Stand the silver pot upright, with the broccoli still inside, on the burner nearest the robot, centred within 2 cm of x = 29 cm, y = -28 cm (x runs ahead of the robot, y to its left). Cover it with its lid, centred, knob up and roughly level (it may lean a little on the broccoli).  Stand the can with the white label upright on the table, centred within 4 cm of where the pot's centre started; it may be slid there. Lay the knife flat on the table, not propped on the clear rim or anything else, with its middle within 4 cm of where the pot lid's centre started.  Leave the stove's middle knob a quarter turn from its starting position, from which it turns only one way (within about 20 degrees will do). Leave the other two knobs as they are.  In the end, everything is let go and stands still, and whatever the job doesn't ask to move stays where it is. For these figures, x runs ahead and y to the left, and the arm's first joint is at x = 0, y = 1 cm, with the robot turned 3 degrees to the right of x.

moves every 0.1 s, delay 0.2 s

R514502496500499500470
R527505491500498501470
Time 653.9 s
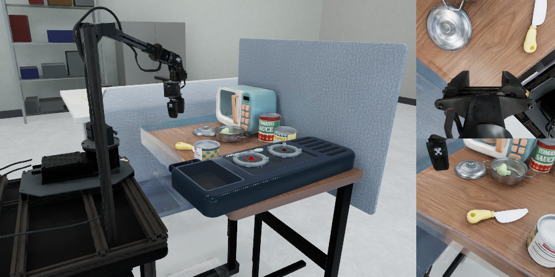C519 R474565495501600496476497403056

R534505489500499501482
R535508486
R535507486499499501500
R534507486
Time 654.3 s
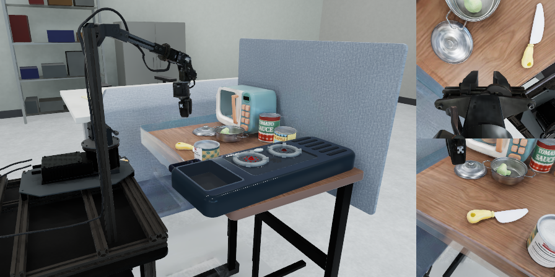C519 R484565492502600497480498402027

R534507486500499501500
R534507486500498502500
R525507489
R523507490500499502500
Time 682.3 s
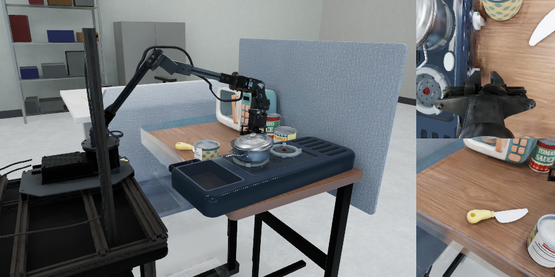C519 R528578453488593466443521579017

R494481508
R496466507
R498456505
R501471503
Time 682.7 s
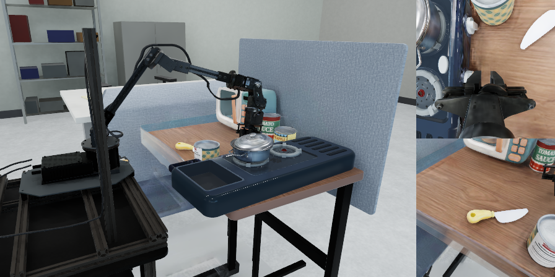C519 R525576455486593465443521579017

R501489501
R500499501
hold
hold
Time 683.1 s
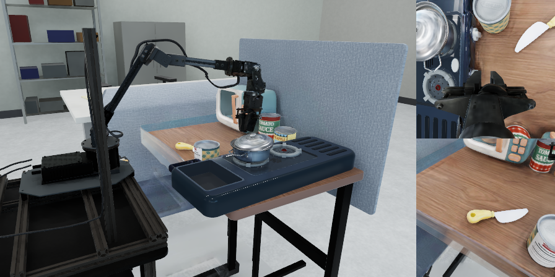C519 R525566456487593466444522580017

R485503504502504499525
R471506507503509498525
R465505509504510497514
R466501509504510496500
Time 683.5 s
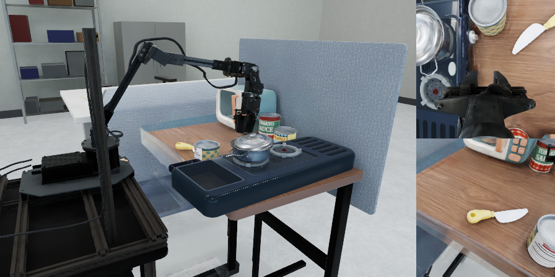C519 R521568456485593467447521582034

R464501509504510496500
R463501509504510496500
R463501509504512495500
R465501508504514495500
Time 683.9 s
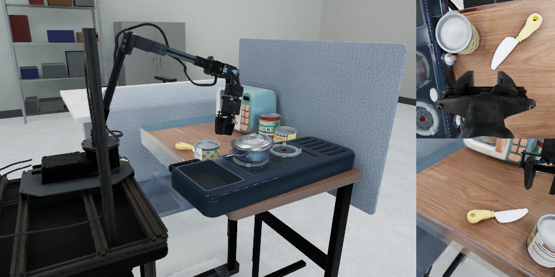C519 R508570460485595473461519590041

R477500505503509496500
R482499505504509496500
R481501506505513495500
R485500504503510497500
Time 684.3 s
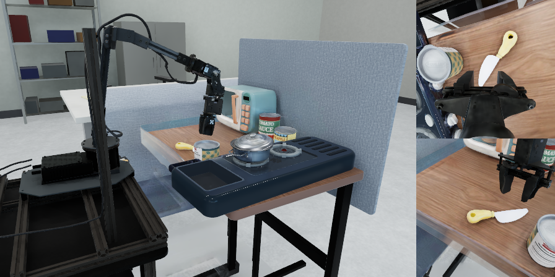C519 R496571463487597480477517596041

R488500503503510496500
R488502504504513495500
R491501503504509497500
R493500502504510497500
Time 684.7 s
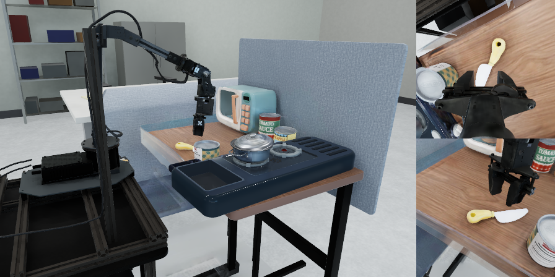C519 R491572465490598486495514599041

R492502501504514496500
R494501500503510497500
R496501500504510496500
R495503500505515495500
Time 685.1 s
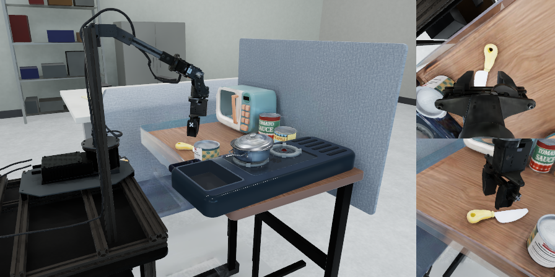C519 R488572466493599491509509599041

R494505499505517495500
R496505499505516494500
R497503499503510497500
R499501498501504499500
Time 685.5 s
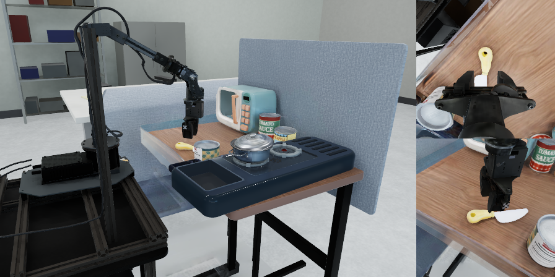C519 R486574467499600498527502596041

hold
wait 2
R498513499
R497524500
R495519500
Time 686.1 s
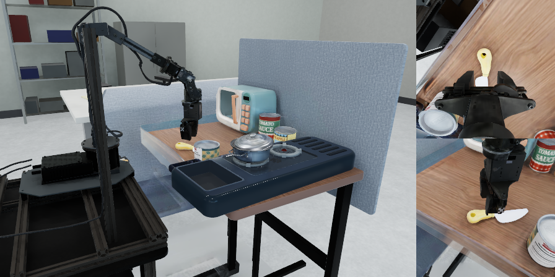C519 R486575466502600499533500595041

R496515500
R499514500
R498511500500500502460
R498506500500500502460
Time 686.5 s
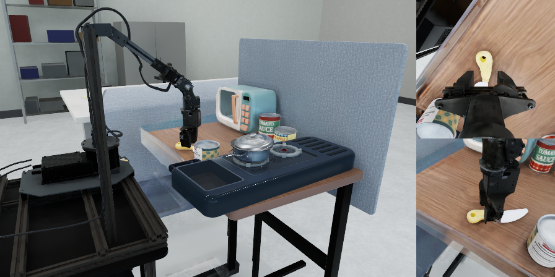C519 R486581466504600500533499594041

R499503500500500501473
R499502500500500501483
R499502500500500501483
R499502500500500501483
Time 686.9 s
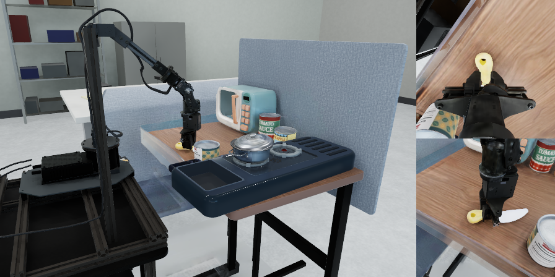C519 R485582466503600500534499594018

R500494501
R501486501
R502477501
R502472501
R504479501501500497490
R503489501
R502495501
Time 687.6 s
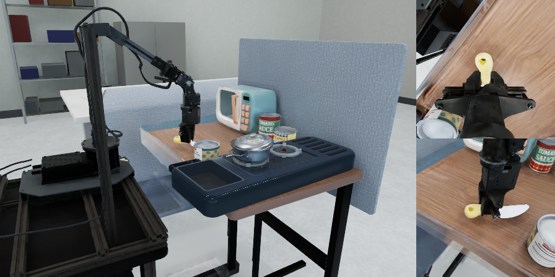C519 R484577466499600499533501594018

R502496501
R502496500
R502496501
R501497501
R501498500
hold
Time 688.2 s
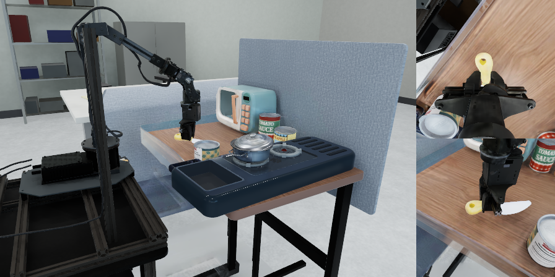C519 R485575466501600500533500594018

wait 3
R501503514500495500490
R503506529500490500490
R503506538500489500490
R500507540499490501490
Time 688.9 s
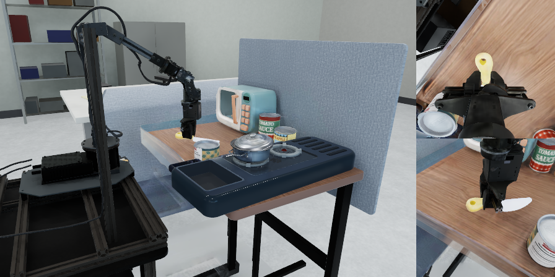C519 R486575467502600500533499594018

R500506540499490502490
R500506540499490502490
R501506539500491501490
R500507538500491501490
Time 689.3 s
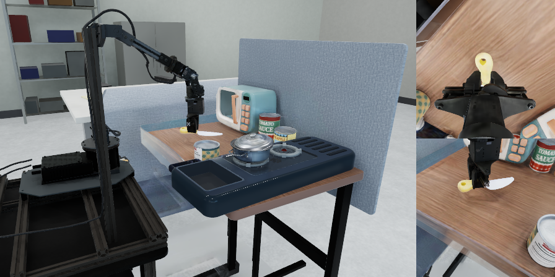C519 R488575484503600501519498598018

R499506526499494501490
R499507526499494502490
R501507532499492501490
R501508534499492501490
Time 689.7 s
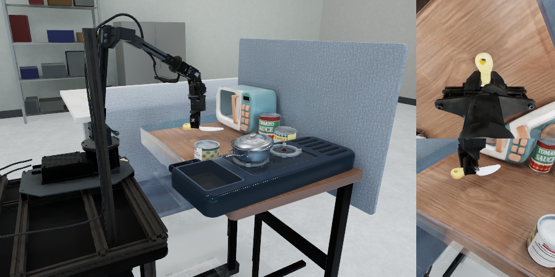C519 R489576497503600502509498600018

R499513528498495502490
R500517523
R499519511
R497519503
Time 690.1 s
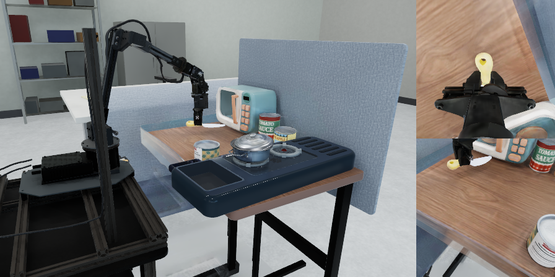C519 R491577507503600502501498600018

R497514499
R498511499
R497508499499499501515
R497506499499500501515
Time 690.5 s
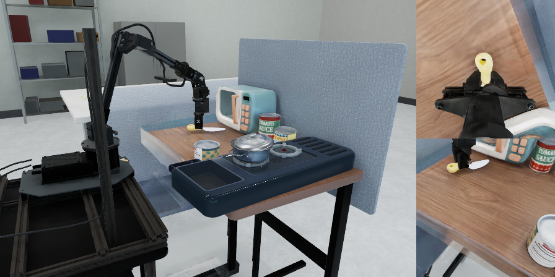C519 R492581510503600502501498600018

R497501499499500501512
R498496500
R499484501
R498474500
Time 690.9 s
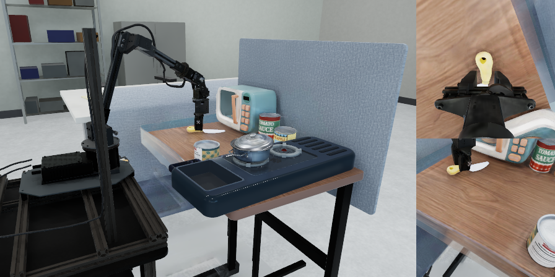C519 R491582510502600501501499600031

R500479502
R500493502
hold
R499502500
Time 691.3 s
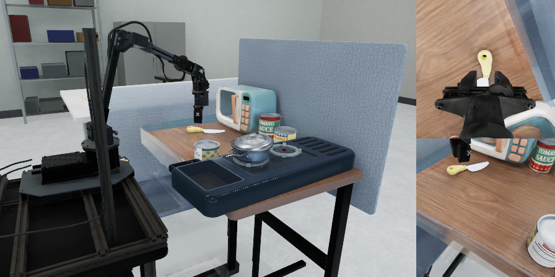C519 R491575510501600501501499600031

hold
R499502500
hold
R500499485500497500519
R502496470500495500519
R503494462500494500511
R506495472
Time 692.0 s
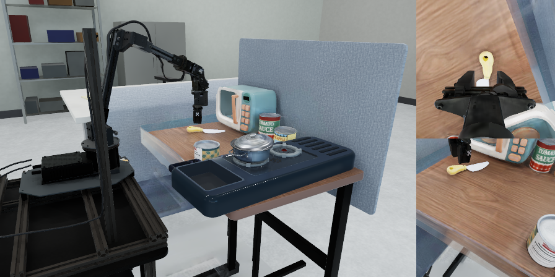C519 R490575508501600500496500600044

R504495472500498499500
R502494467500495499500
R502491461501496499500
R503493472
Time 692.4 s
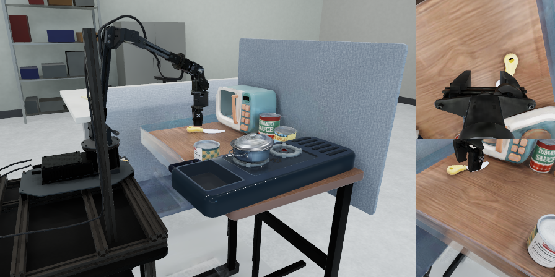C519 R490573496500600500488500599050

R503494472500498499500
R501493466500495500500
R501492460500496500500
R502494471
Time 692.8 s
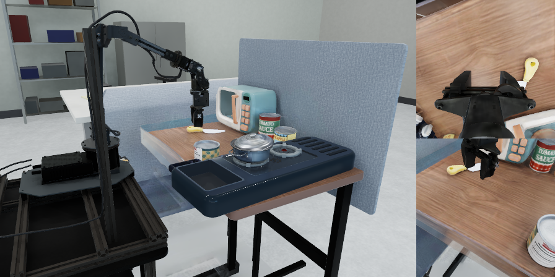C519 R491570485501600500481500598050

R501495471500498500500
R500495465500495500500
R501493459500496500500
R501495471
